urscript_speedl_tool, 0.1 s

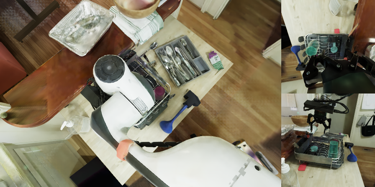R -111 632 180, -12 98 12, -70 -17 69, 84. Camera 915, 0 97 26, 100 0 0

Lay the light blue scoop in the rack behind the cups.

halt
